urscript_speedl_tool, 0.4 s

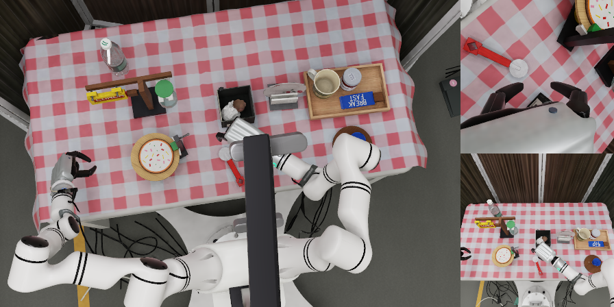R -9 1690 319, -42 91 0, -78 -36 51, 38, tips 2 70 130, 4 130 137, -8 89 82, -26 88 79, -46 93 78. L -403 1656 252, 72 65 25, -59 39 70, 23, tips -3 72 131, -1 119 138, 9 85 83, 27 86 78, 45 93 75. Camera 1814, 0 99 17, 100 0 0

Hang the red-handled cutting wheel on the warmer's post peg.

speedl(in_tool([0.058, -0.160, 0.050, 0.59, -0.51, -0.85]), a=5) # right
rq_move(167) # right
set_thumb([0.000, 0.000, 0.000]) # right
set_index([0.000, 0.000, 0.000]) # right
set_middle([0.000, 0.000, 0.000]) # right
set_ring([0.000, 0.000, 0.000]) # right
set_little([0.000, 0.000, 0.000]) # right
speedl(in_tool([-0.005, 0.022, -0.077, -0.54, 0.43, 0.93]), a=5) # left
rq_move(181) # left
set_thumb([0.000, 0.000, 0.000]) # left
set_index([0.000, 0.000, 0.000]) # left
set_middle([0.000, 0.000, 0.000]) # left
set_ring([0.000, 0.000, 0.000]) # left
set_little([0.000, 0.000, 0.000]) # left
